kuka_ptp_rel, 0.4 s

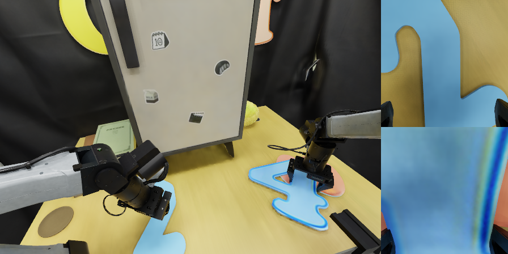R joints -3 111 74 -53 0 24, 345 -325 18, 0 0 -100, -44 -90 0, 81. L joints -45 63 46 -56 -8 -31, 172 172 101, 29 -9 -95, -23 -97 3, 87. Camera -81 0 550, 82 14 -56, 12 -99 -7

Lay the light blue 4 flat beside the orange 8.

R: PTP_REL {A1 6.93, A2 -0.82, A3 2.48, A4 -3.81, A5 -0.05, A6 -0.49}
R: GRIP(40.4)
L: GRIP(88.2)
